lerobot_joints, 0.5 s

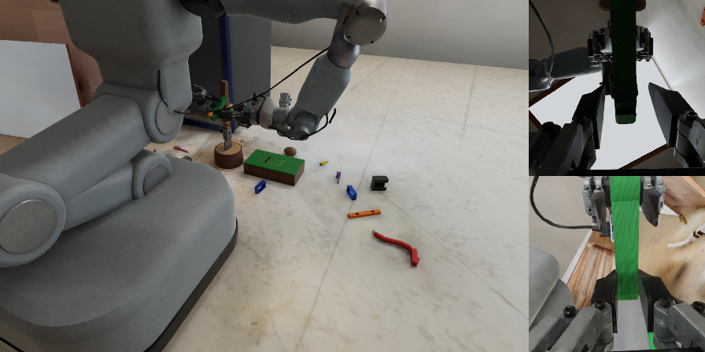R joints -2 20 -98 99 93 7 -65, 178 -98 342, -11 99 -6, 50 0 -86, 17. L joints -13 -48 110 -107 68 17 -42, 218 -85 362, -12 -99 -8, 51 1 -86, 37. Camera -670 -640 755, 76 33 -56, 40 -92 0
{"right_j1.pos": -1.6, "right_j2.pos": 20.4, "right_j3.pos": -97.5, "right_j4.pos": 99.2, "right_j5.pos": 92.5, "right_j6.pos": 7.4, "right_j7.pos": -64.5, "right_grip.pos": 17, "left_j1.pos": -13.4, "left_j2.pos": -47.7, "left_j3.pos": 109.7, "left_j4.pos": -106.9, "left_j5.pos": 68.3, "left_j6.pos": 16.7, "left_j7.pos": -41.7, "left_grip.pos": 36}

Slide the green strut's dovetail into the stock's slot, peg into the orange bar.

{"right_j1.pos": -1.6, "right_j2.pos": 20.4, "right_j3.pos": -97.5, "right_j4.pos": 99.2, "right_j5.pos": 92.5, "right_j6.pos": 7.4, "right_j7.pos": -64.5, "right_grip.pos": 0, "left_j1.pos": -12.3, "left_j2.pos": -50.1, "left_j3.pos": 108.6, "left_j4.pos": -107.0, "left_j5.pos": 67.6, "left_j6.pos": 17.5, "left_j7.pos": -39.8, "left_grip.pos": 35}
